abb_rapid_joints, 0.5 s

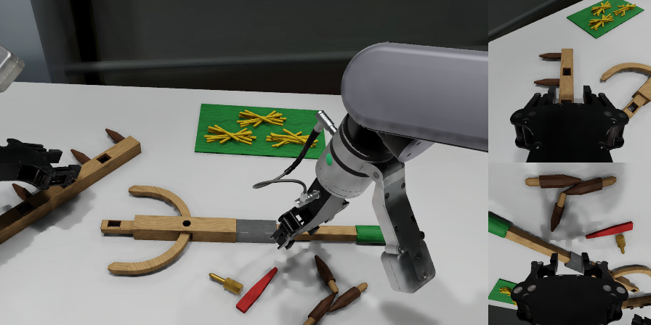R joints 81 29 -98 -82 -62 -53 32, 486 -72 60, 19 18 -96, -56 83 4, 32. L joints -69 53 96 -68 -69 8 -23, 597 241 64, 59 -55 -60, -68 -73 0, 36. Camera 89 35 577, 71 -6 -71, -3 -100 5
T_ROB_R: MoveAbsJ [81.2,28.8,-98.3,-81.9,-62.0,-53.2,32.4], vmax, fine, tool0;
T_ROB_R: g_MoveTo 31.7;
T_ROB_L: MoveAbsJ [-68.9,52.7,96.2,-68.2,-69.3,8.1,-22.6], vmax, fine, tool0;
T_ROB_L: g_MoveTo 35.5;

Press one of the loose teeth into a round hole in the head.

T_ROB_R: MoveAbsJ [80.0,32.1,-98.2,-88.2,-44.2,-40.2,54.4], vmax, fine, tool0;
T_ROB_R: g_MoveTo 30.9;
T_ROB_L: MoveAbsJ [-66.6,50.7,95.9,-63.7,-69.2,4.2,-24.2], vmax, fine, tool0;
T_ROB_L: g_MoveTo 35.6;
